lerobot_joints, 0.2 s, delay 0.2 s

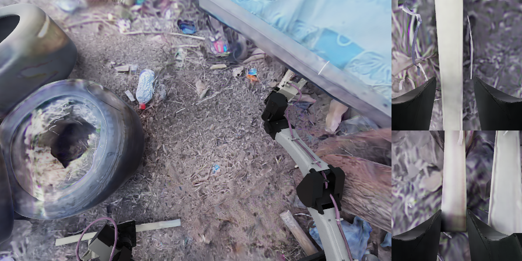R joints -8 178 144 12 43 14, 679 -429 33, 59 -76 -27, -79 -61 2, 30. L joints 27 121 60 -10 -24 -48, 320 445 22, 8 50 -86, 98 -19 -2, 48. Camera 494 36 719, 21 -2 -98, -33 -94 -5
{"right_j1.pos": -7.6, "right_j2.pos": 177.6, "right_j3.pos": 144.1, "right_j4.pos": 12.4, "right_j5.pos": 42.9, "right_j6.pos": 13.9, "right_grip.pos": 35, "left_j1.pos": 26.8, "left_j2.pos": 120.8, "left_j3.pos": 59.8, "left_j4.pos": -9.8, "left_j5.pos": -24.1, "left_j6.pos": -47.7, "left_grip.pos": 55}

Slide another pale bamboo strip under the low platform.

{"right_j1.pos": -7.6, "right_j2.pos": 177.6, "right_j3.pos": 144.1, "right_j4.pos": 12.4, "right_j5.pos": 42.9, "right_j6.pos": 13.9, "right_grip.pos": 0, "left_j1.pos": 27.0, "left_j2.pos": 122.4, "left_j3.pos": 59.5, "left_j4.pos": -8.5, "left_j5.pos": -24.0, "left_j6.pos": -47.9, "left_grip.pos": 48}
